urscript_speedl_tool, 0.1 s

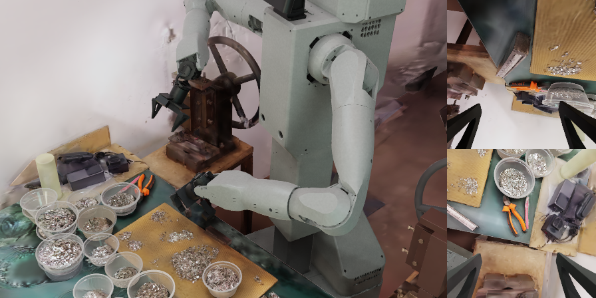R -212 1049 1679, -47 84 -27, -80 -28 52, 87. L -134 1216 1472, -39 71 59, -71 17 -68, 89. Camera 1317, 0 57 82, 100 0 0

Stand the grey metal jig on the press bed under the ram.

speedl(in_tool([0.000, 0.000, 0.000, 0.00, 0.00, 0.00]), a=5) # right
rq_move(6) # right
speedl(in_tool([0.031, -0.042, 0.012, 0.14, 0.39, 0.60]), a=5) # left
rq_move(3) # left
